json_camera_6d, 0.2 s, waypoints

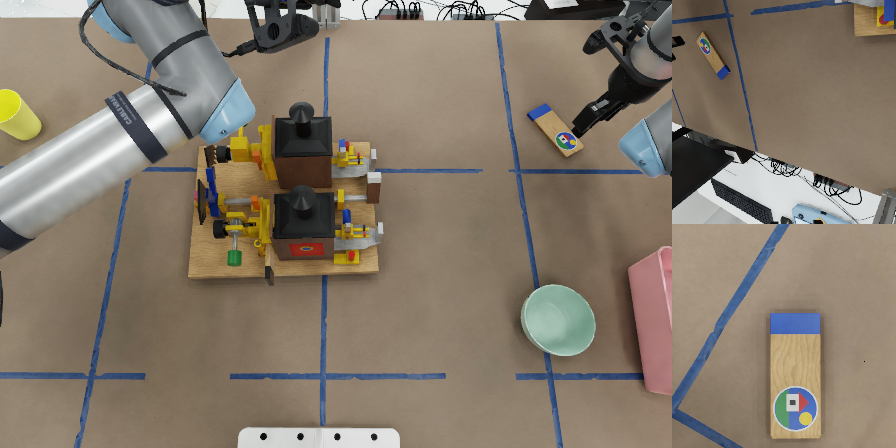R 491 -192 832, 0 34 94, 86 -48 17, 71. L 9 -337 637, 56 -17 81, -81 7 58, 26. Camera 796, 1 -35 -94
{"right": {"position": [0.491, -0.192, 0.832], "rotation": [-0.507, -0.811, 0.292, 0.862, -0.476, 0.175], "gripper": 0.071}, "left": {"position": [0.009, -0.337, 0.637], "rotation": [0.160, 0.982, 0.100, -0.813, 0.073, 0.577], "gripper": 0.026}}

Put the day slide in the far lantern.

{"right": {"position": [0.487, -0.191, 0.855], "rotation": [-0.508, -0.810, 0.294, 0.861, -0.475, 0.180], "gripper": 0.072}, "left": {"position": [0.009, -0.337, 0.636], "rotation": [0.148, 0.984, 0.100, -0.816, 0.065, 0.575], "gripper": 0.026}}
